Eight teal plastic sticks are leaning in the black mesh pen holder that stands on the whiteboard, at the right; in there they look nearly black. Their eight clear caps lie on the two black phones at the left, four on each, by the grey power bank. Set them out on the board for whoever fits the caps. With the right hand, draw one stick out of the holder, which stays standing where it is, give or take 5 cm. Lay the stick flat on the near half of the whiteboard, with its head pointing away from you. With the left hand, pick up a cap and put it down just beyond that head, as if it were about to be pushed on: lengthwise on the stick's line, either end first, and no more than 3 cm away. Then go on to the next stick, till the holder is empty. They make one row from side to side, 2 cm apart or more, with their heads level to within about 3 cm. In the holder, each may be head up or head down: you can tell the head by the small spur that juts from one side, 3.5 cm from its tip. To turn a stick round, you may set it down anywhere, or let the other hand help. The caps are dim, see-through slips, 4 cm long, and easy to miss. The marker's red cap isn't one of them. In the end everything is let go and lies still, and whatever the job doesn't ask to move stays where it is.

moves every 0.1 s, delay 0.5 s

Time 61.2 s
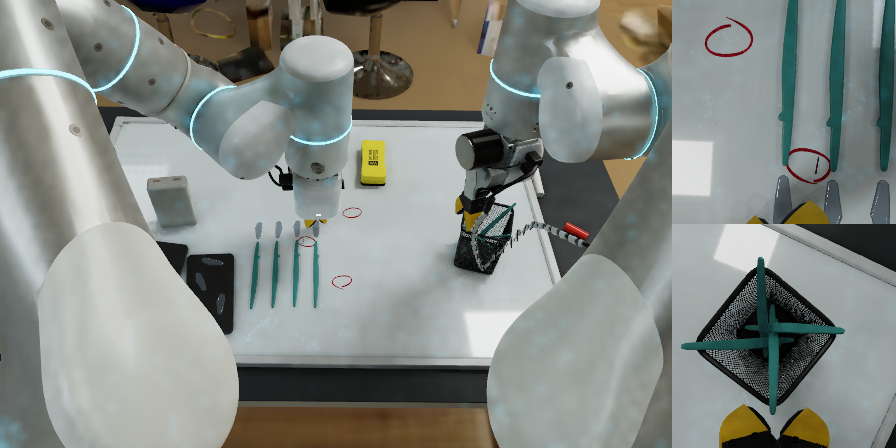C550 R557678404500600500538500407017e591514339 L496705424500600500400500499007e424550372

R500500500500500500483 L499500500500500500517
R500500501500500500494 L500497500500500500513
R500500501500500500494 L500494500
R499497500500500500494 L498483499
R497494499 L495474497500499500500
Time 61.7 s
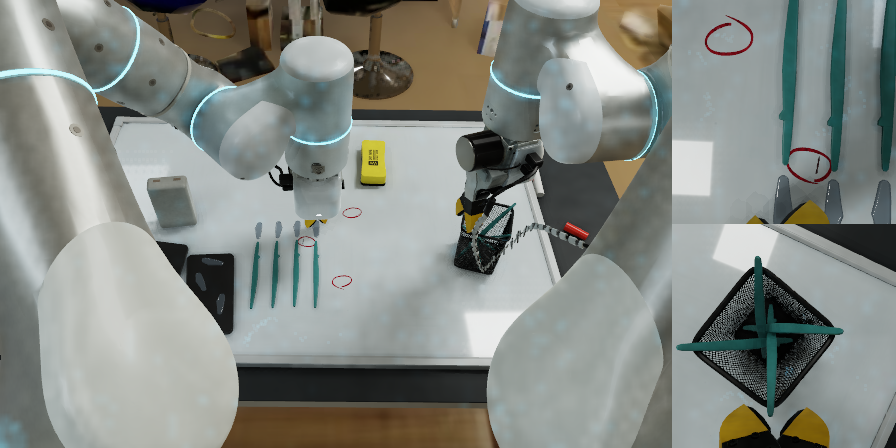C550 R557678403500600500537500407012e591515340 L496705424500600500400500499009e424550372

R492486497e489490488 L483471491501495499500
R488479495e486486481 L473473485501492499500
R480470492 L455484473500489500500
R475463492 L446492466500487500500
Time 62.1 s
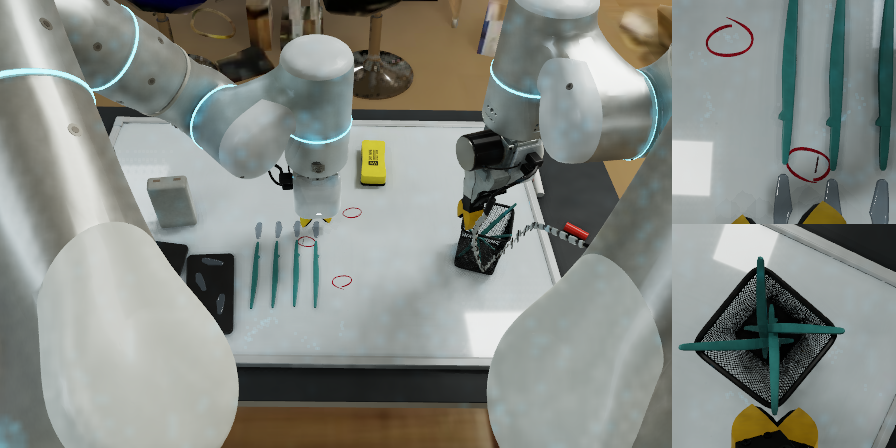C550 R557678404500600500537500407006e591515340 L496705424500600500400500499023e423550371

R473454493 L438498460499486501500
R474448495 L437499459499486501500
R479449498503498500495 L437499459499485501500
R484453501503498500495 L437500459499485501500
